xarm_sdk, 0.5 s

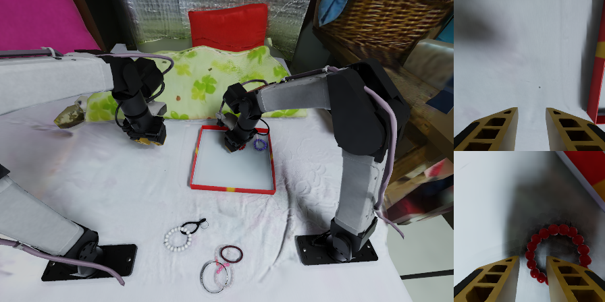R 351 -68 24, 18 18 -97, 66 -75 -1, 25. L 294 190 117, 12 -1 -99, -16 -99 -1, 25. Camera -86 4 542, 62 -6 -78, -6 -100 4
right.set_servo_cartesian([351.5, -67.9, 24.0, -179.3, -14.9, 41.4])
right.set_gripper_position(227)
left.set_servo_cartesian([294.3, 190.2, 116.7, -179.6, -7.1, -9.5])
left.set_gripper_position(227)

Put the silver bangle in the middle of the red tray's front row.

right.set_servo_cartesian([350.7, -68.9, 32.7, -180.0, -15.6, 41.6])
right.set_gripper_position(235)
left.set_servo_cartesian([294.3, 190.2, 116.9, -179.6, -7.1, -9.5])
left.set_gripper_position(235)
